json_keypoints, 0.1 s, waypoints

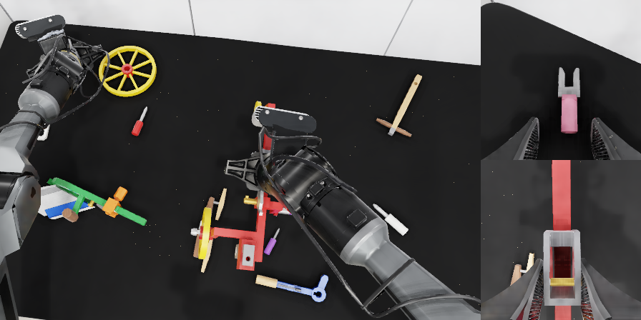R 347 -28 136, 39 16 -91, 0 -98 -18, 23. L 599 392 20, 60 34 -72, 49 -87 -1, 38. Camera 103 -8 800, 36 3 -93, 9 -100 0
{"right": {"points": [300.5, -47.1, 244.6, 347.1, -6.4, 139.5, 347.0, -48.7, 131.9]}, "left": {"points": [526.2, 350.9, 105.9, 612.8, 366.8, 19.4, 584.7, 417.3, 19.8]}}

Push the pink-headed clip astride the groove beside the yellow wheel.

{"right": {"points": [301.2, -47.3, 244.7, 347.5, -16.9, 137.8, 347.4, -36.6, 134.0]}, "left": {"points": [533.8, 354.0, 99.8, 622.2, 368.6, 14.8, 594.8, 419.7, 14.9]}}
